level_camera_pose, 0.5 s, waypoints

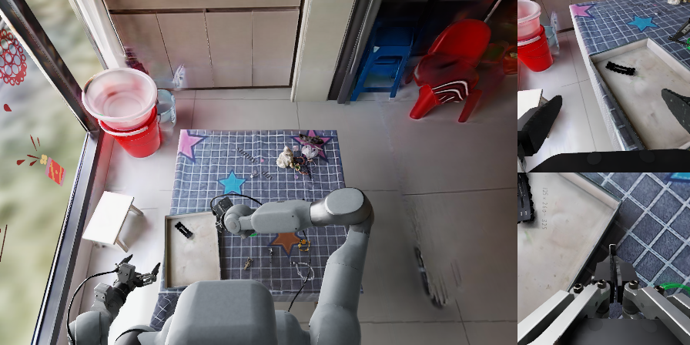R -116 1226 464, -23 93 29, 78 -1 62, 6. L -369 1136 295, 23 57 79, 97 -2 -26, 100. Camera 1291, 2 87 50, 100 -2 0
R471806366477593529578499562006 L408784324523557579597498474100

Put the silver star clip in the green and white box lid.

R452805368478593531582500557000
